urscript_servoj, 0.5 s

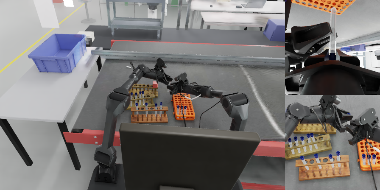R joints 17 98 -64 -70 -26 58, 453 -66 197, 68 65 -32, -69 73 2, 11. L joints -23 120 -114 -54 50 66, 460 -57 247, 32 -83 -46, 93 37 -2, 14. Camera -548 135 927, 78 -2 -63, -2 -100 0
servoj([0.2894, 1.7130, -1.1243, -1.2180, -0.4606, 1.0194]) # right
rq_move(220) # right
servoj([-0.3965, 2.0901, -1.9912, -0.9500, 0.8743, 1.1433]) # left
rq_move(211) # left

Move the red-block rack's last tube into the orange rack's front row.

servoj([0.2882, 1.7070, -1.1272, -1.2095, -0.4591, 1.0042]) # right
rq_move(241) # right
servoj([-0.3974, 2.0885, -1.9794, -0.9598, 0.8768, 1.1590]) # left
rq_move(141) # left
